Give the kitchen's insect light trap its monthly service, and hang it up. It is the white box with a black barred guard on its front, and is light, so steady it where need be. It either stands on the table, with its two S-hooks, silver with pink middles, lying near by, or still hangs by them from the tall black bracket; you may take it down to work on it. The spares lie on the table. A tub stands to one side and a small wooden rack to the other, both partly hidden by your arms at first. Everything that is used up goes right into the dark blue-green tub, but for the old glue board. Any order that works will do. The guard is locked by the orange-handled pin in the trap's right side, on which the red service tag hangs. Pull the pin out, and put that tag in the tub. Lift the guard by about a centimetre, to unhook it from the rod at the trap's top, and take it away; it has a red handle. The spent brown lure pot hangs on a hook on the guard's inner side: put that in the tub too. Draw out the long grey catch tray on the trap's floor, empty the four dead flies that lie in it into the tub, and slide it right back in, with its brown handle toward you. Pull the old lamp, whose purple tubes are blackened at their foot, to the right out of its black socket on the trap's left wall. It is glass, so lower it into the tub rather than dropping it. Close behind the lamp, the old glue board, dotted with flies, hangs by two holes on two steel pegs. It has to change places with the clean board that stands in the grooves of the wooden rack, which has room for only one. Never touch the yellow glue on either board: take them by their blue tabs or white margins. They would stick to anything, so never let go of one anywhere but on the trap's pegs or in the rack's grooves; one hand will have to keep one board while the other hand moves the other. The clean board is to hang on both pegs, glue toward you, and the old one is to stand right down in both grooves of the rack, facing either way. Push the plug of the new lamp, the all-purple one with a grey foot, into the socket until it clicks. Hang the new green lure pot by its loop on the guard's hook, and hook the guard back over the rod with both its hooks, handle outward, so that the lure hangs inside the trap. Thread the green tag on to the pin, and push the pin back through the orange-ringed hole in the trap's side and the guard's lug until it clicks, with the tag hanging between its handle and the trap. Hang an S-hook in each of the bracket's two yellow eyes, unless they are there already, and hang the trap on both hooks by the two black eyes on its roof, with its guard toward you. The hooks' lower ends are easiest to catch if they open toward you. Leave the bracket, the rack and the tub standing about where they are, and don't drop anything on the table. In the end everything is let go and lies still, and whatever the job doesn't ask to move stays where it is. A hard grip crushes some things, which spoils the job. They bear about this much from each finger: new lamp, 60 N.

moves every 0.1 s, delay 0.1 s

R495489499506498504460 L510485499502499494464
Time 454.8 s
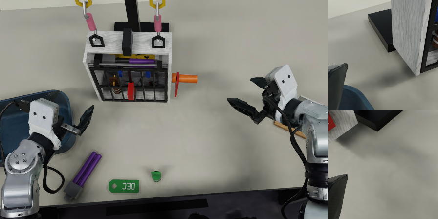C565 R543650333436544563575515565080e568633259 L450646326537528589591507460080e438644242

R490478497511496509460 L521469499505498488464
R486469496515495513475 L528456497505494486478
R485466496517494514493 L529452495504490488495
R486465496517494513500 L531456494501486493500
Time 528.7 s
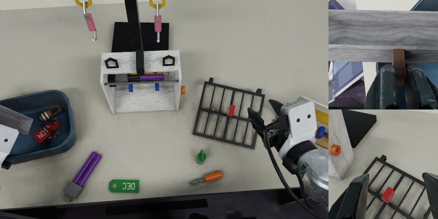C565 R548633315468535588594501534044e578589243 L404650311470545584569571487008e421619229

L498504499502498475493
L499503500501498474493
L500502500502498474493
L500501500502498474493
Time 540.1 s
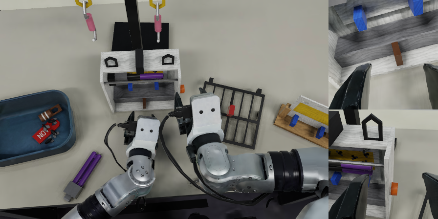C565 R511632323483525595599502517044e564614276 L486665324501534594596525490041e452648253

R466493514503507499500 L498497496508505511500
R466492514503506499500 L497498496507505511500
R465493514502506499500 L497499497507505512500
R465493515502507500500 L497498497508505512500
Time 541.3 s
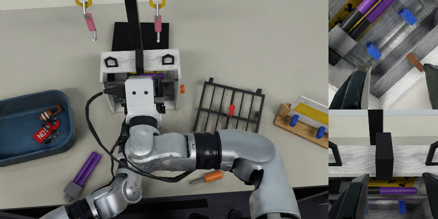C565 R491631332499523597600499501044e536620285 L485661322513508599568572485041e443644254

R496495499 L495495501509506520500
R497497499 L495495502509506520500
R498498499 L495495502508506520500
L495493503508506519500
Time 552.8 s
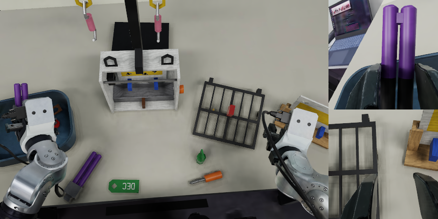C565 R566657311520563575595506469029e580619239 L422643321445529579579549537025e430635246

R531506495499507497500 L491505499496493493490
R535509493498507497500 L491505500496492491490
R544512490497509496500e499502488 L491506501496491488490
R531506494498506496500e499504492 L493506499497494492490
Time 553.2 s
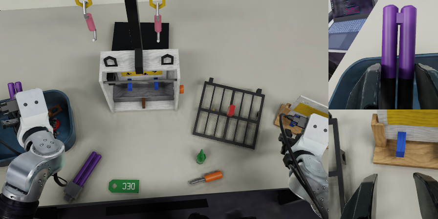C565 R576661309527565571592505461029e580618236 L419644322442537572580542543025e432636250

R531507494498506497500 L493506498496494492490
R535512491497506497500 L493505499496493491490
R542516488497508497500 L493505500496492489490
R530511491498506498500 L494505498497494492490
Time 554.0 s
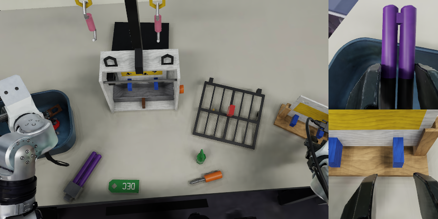C565 R592666306535566566588501452029e580619233 L414647322440556557578526557025e436635258

R505500497e498504497 L492510494493487482490
R504500497 L493510494494487482490
R502499499 L493510493494488482490
L494509492494488482490
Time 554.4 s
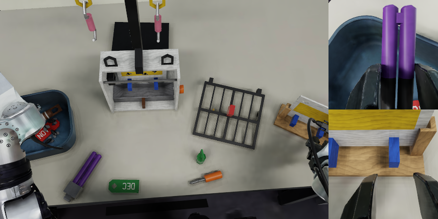C565 R593666306536566566587501451029e579620233 L411650320445572542571515569025e438632264

L495508492494488481490
L494507491494488482490
L494515491495488482490
L493522491495488483490
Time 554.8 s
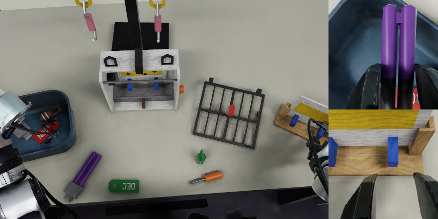C565 R593666305536566566587500451029e579620233 L409654317457586528562506579025e438628268

L496528495497492489490
L496527498499496496490
L496523499
L498519501
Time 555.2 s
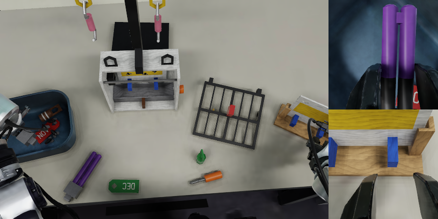C565 R593666305536566566588500452029e579620233 L408664315467592521554500584025e437627267

L499515501
L498511501
L498509500
Re498506499 L498507500
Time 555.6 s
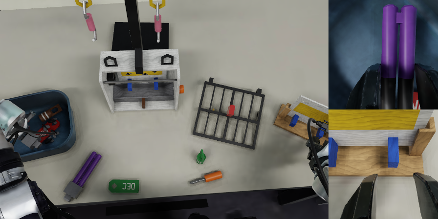C565 R593666306536566566588500452029e579621233 L408670315467592521554500584025e438629267

Re498506499 L498507500
L499507501
L499508500
L498506500
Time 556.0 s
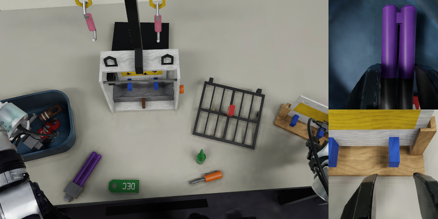C565 R592666306536566566588501452029e579622232 L408673315467592522554500584025e438629266

L498502500
L498500500
L498498501
L498498501
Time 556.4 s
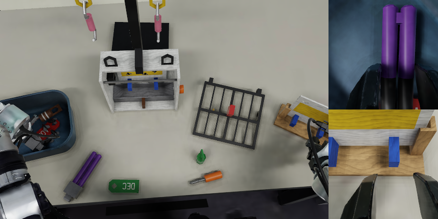C565 R593666306536566566588500452029e579622232 L408674315467592521554500584025e438630266

L498498501
L498498500
L499498500
hold
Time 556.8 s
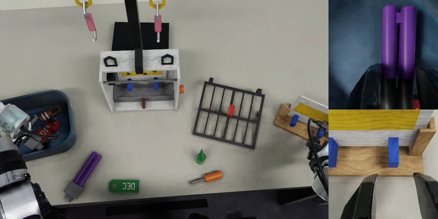C565 R593666306536566566588500452029e579622232 L408674315466592521554501584025e438630266

hold
hold
hold
R505508509501501499500 L500500500499500499514
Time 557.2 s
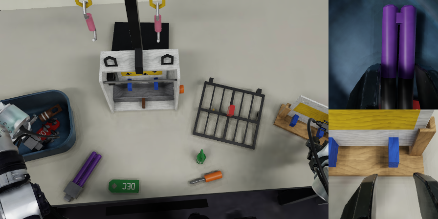C565 R593666306536566566588500452029e579622233 L408674315465591522555501584025e438630266

R510517519 L500500500500500499513
R512521517500502499500 L500501500500500499509
R511520509
R507512502 L501485501
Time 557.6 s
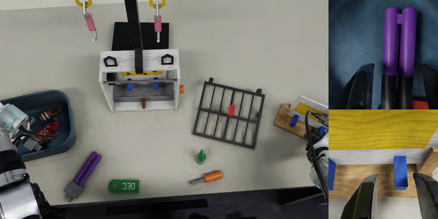C565 R595670312538564567587501450029e577626238 L408674315465591521554501584037e438629266

R503506500 L500470501
R501503499 L501462502
R500502500500500500472 L501460503502502501500
R500501500500500500472 L501459503503505504500
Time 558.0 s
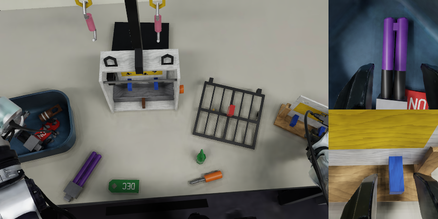C565 R596672312538565566586500450022e577627239 L407664315465591521555502584037e437627267

R499501500500499500487 L501470503503505503500
R500501500500499500492 L501484504505508506500
R500500500500500500492 L501495505506511510500
R500500500500500500492 L503497507508514513500
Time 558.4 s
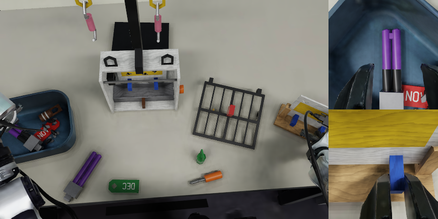C565 R596672312538564566587500450010e577627239 L407655316461588527560502580037e437626267

L505497508508516515500
L506496507509515515500
L506495507509515516500
R500490499 L506493506509514516500
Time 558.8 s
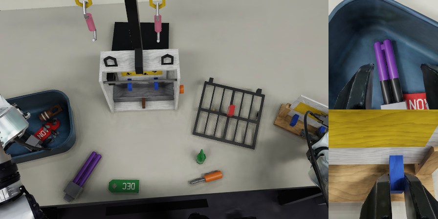C565 R596672312538564566587500450010e577626239 L409655318454578543574507567037e435632261

R499479499 L507493505509513516500
R499465499 L507492503510512515500
R499456501 L507491503510512515500
R499465501 L504491502507508511500
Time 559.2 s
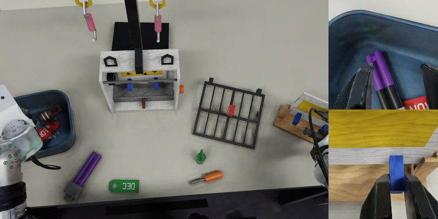C565 R596665311538565566587500450010e579623238 L412655319450564558582515555037e434636253

R485475504503497500492 L504492502507506510500
R472481506504494499492 L504494500506506510500
R466481507505492498492e497508499 L504494499507506511500
R464485506505492498492e496513500 L505492500507507512500
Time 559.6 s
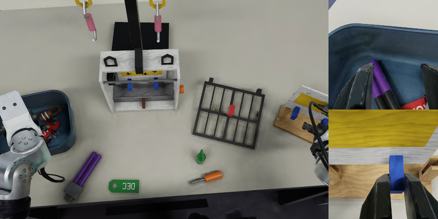C565 R590658312535564569589501455010e580620237 L415653319449554567586522547037e433638248

R462488506506492499492 L505492499507507512500
R461489507506491498492 L505492499507506512500
R473493504504494499492 L503493499505503508500
R473494504504494499492 L503493499506504508500
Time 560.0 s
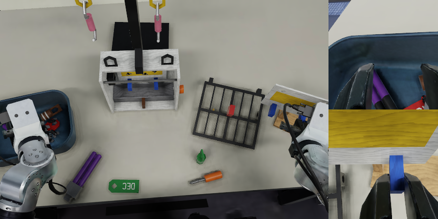C565 R576654314528560575593502464010e578624238 L419652319450543575587530540037e432638243

R468493505505494499492 L504493498506505510500
R459492506506492499492 L506492497507506512500
R472495503504494499492 L504492499505503508500
R472496503503494499492 L504493498505503508500
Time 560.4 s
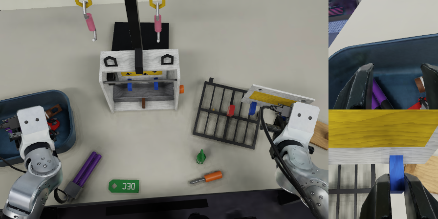C565 R565652316522556580596503472010e576627241 L422650319452534581586536536037e431638240

R467494504504493499492 L506493497506504510500
R458493506505491499492 L508492496507506512500
R472496502503494499492 L505493498505504509500
R472497502503494499492 L506493498505504509500
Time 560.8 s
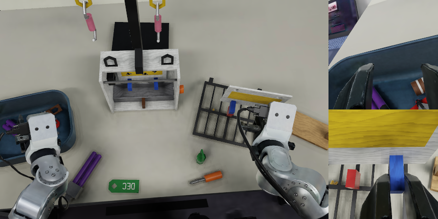C565 R554650317515552584598503481010e574631245 L425649318455525586584543532037e431638238

R467495503504493499492 L508493497506504510500
R458493505506491499492 L511492496507505512500
R472496502504494499492 L506493497505503509500
R471497502503494499492 L507494496505503510500
